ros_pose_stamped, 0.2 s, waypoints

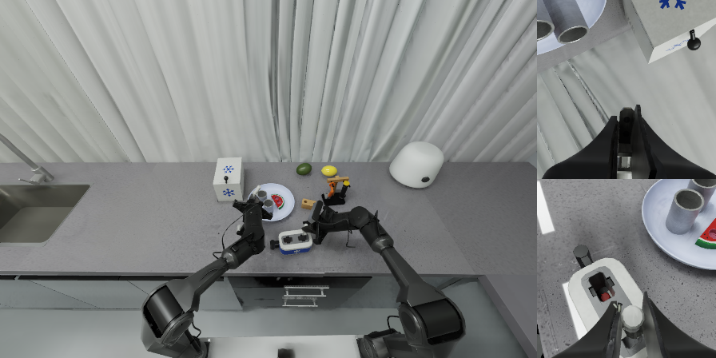R 329 -98 146, 31 65 -70, 91 -41 3, 13. L 425 96 199, 94 7 -32, 10 88 47, 9. Camera -64 31 822, 69 0 -73, -2 -100 -2
right_pose: {position: {x: 0.3294, y: -0.0982, z: 0.1461}, orientation: {x: -0.771, y: -0.504, z: -0.334, w: 0.201}}
right_gripper: {position: 0.0126}
left_pose: {position: {x: 0.4248, y: 0.0957, z: 0.1986}, orientation: {x: 0.181, y: 0.793, z: 0.171, w: 0.556}}
left_gripper: {position: 0.0090}

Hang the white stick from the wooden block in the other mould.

right_pose: {position: {x: 0.3286, y: -0.0957, z: 0.1397}, orientation: {x: -0.772, y: -0.504, z: -0.325, w: 0.211}}
right_gripper: {position: 0.0000}
left_pose: {position: {x: 0.4246, y: 0.0955, z: 0.1986}, orientation: {x: 0.181, y: 0.793, z: 0.171, w: 0.556}}
left_gripper: {position: 0.0000}
